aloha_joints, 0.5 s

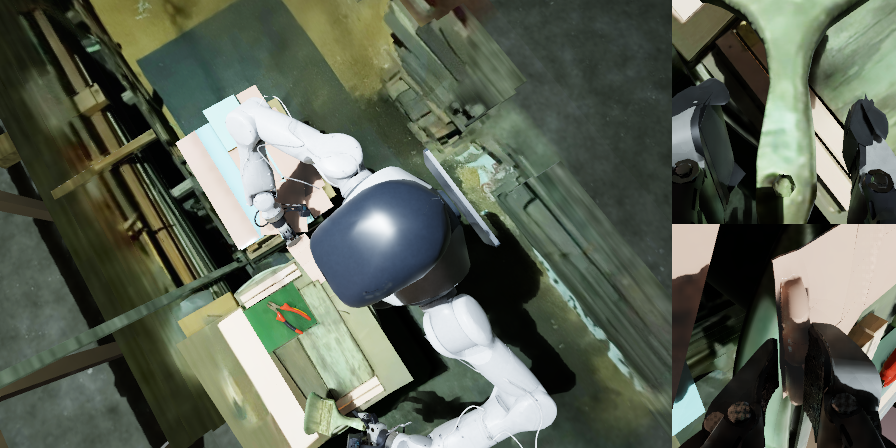R joints 4 -27 -59 -98 -142 20 -19, 238 -213 20, -3 71 -71, -3 71 71, 13. L joints 118 -25 -114 -103 33 -38 -33, 380 420 186, 53 -41 -74, -64 -77 -3, 55. Camera 175 -4 1297, -9 -14 -99, -84 55 0
[2.067, -0.440, -1.994, -1.798, 0.567, -0.655, -0.581, 0.46, 0.067, -0.472, -1.037, -1.718, -2.482, 0.345, -0.340, 0.10]

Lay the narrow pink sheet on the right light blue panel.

[2.067, -0.440, -1.994, -1.798, 0.567, -0.655, -0.581, 0.12, 0.290, -0.243, -1.086, -1.764, -2.532, 0.338, -0.575, 0.00]
